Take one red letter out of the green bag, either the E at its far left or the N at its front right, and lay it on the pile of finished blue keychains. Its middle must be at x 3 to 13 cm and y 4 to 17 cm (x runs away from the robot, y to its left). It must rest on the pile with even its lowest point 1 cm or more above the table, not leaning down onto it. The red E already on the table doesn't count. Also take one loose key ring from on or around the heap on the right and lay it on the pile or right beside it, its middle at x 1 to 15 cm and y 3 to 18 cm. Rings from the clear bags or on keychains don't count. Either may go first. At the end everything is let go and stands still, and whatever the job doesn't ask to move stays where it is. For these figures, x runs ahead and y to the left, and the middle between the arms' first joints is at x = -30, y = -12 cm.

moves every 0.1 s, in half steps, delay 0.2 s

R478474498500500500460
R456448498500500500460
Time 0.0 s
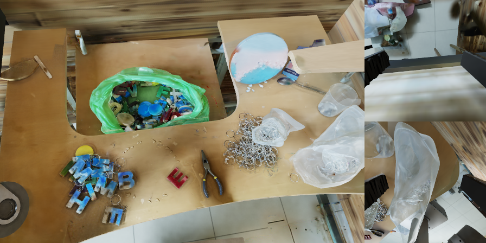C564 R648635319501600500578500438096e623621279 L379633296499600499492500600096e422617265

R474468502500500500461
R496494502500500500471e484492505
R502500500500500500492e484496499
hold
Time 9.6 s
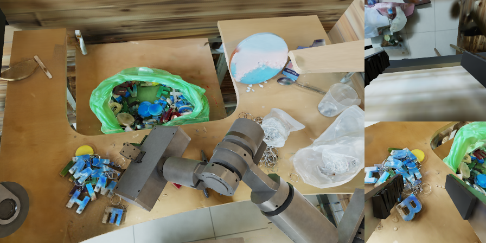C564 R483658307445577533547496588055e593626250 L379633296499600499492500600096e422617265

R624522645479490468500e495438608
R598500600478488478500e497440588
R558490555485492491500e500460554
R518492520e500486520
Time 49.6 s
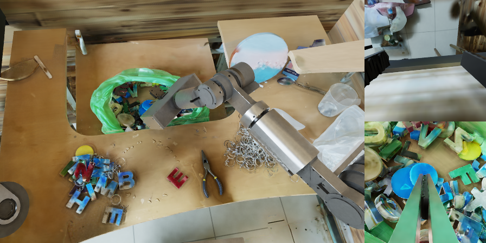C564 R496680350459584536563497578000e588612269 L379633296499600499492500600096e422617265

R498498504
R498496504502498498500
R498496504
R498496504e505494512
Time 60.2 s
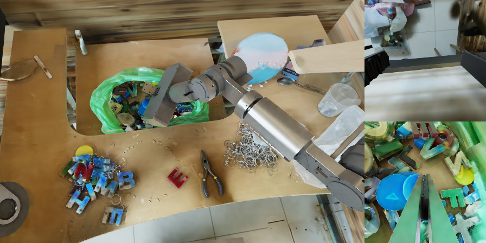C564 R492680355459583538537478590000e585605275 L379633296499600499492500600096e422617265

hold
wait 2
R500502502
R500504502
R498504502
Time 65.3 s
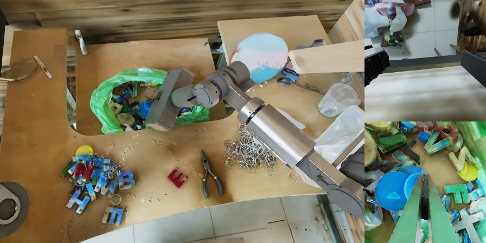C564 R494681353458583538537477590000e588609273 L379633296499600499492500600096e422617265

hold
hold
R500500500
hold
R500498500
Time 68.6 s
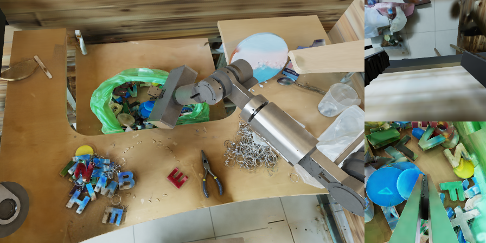C564 R496681354459583538537478590000e589609274 L379633296499600499492500600096e422617265

R498504502
R498506502
hold
R502502498
R502500496
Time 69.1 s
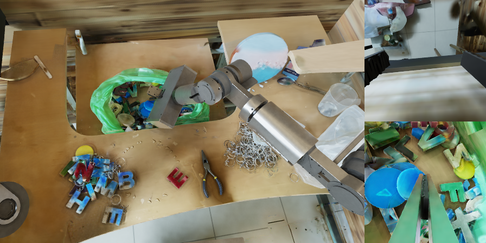C564 R495682355458583538537478590000e589609274 L379633296499600499492500600096e422617265

R502502496
R502504496
R502504496
R504502496
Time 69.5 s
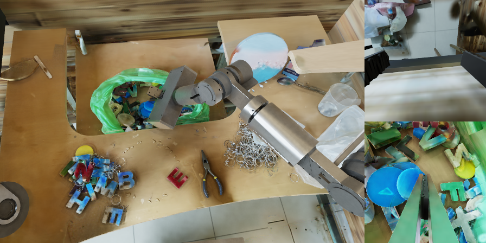C564 R495682354458583538537477590000e589610273 L379633296499600499492500600096e422617265

R504502494
R502504496
R502504498
hold
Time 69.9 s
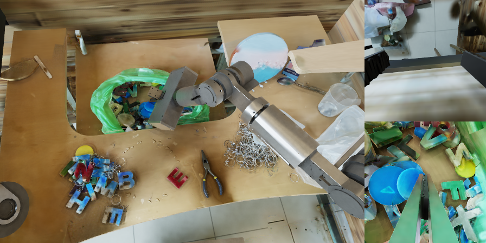C564 R496682353458583538537477590000e590611273 L379633296499600499492500600096e422617265

hold
R500500500
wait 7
R502502498
R504502496
R502504498
R502504498
R504502496
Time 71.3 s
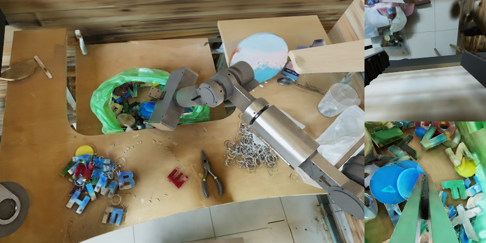C564 R496682353458583538537477590000e590611272 L379633296499600499492500600096e422617265

R504502496
R504502498
R504502496
R504502496
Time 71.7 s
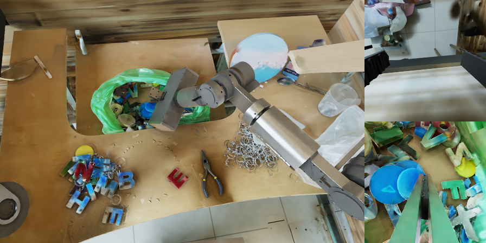C564 R496681353458583538537477590000e590612272 L379633296499600499492500600096e422617265

R504502498
R504502496
R504502496
R502502498
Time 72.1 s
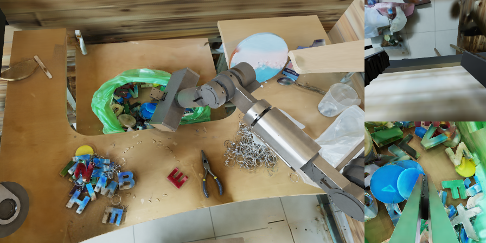C564 R497681352458583538537477590000e591613272 L379633296499600499492500600096e422617265

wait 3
R500500500
hold
R500498500
R500498500
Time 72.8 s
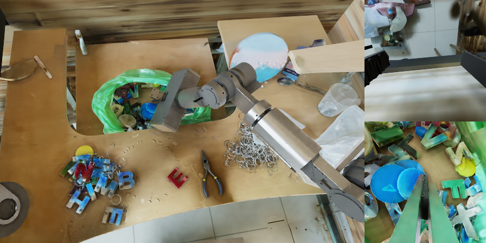C564 R497681352458583538537478590000e591613272 L379633296499600499492500600096e422617265

R502498498
R500498498
R500502500
hold
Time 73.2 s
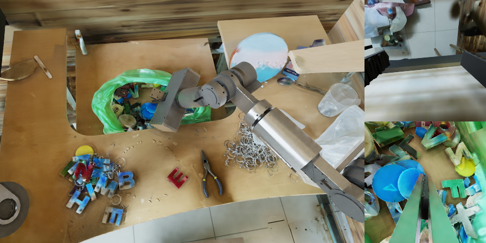C564 R497681352459583538537478590000e591613272 L379633296499600499492500600096e422617265

hold
hold
R500486500
R500472500
R508442495
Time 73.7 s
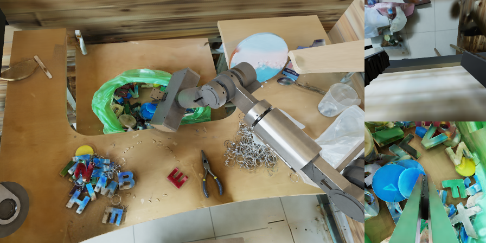C564 R497680352459583538537478590000e592613271 L379633296499600499492500600096e422617265

R517414489
R519430488502500500540
R521450486502500500540
R523454484500500502540
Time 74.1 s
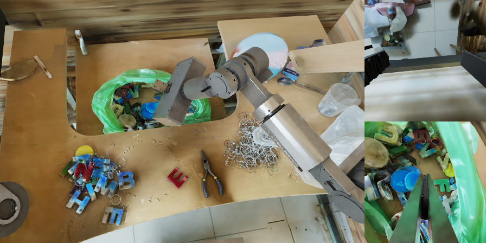C564 R500665350459583538537477590023e594615271 L379633296499600499492500600096e422617265

R521452486500500502530
R526456482500500500511
R532460479
R534460477
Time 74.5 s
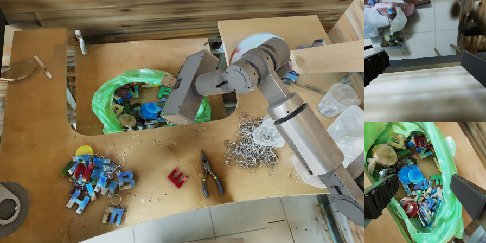C564 R506655346458583538537477590069e597618269 L379633296499600499492500600096e422617265

R532460477
R517480489
R502496500
hold
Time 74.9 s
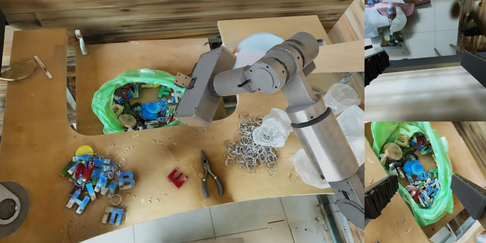C564 R512647342458583538537477590069e600621268 L379633296499600499492500600096e422617265

hold
hold
hold
hold
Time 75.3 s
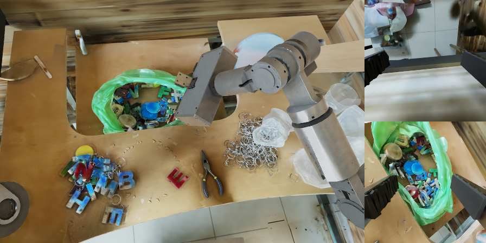C564 R512647342458583538537477590069e600621268 L379633296499600499492500600096e422617265

hold
hold
hold
hold
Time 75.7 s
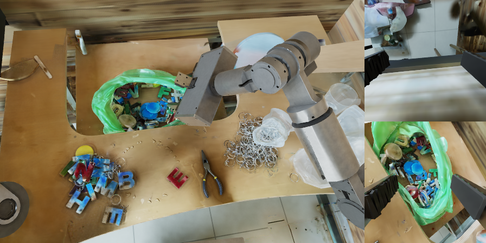C564 R512647342458583538537477590069e600621268 L379633296499600499492500600096e422617265

hold
hold
hold
hold
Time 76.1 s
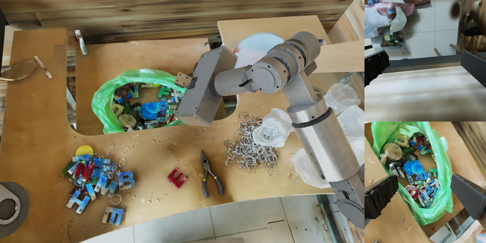C564 R512647342458583538537477590069e600621268 L379633296499600499492500600096e422617265

done
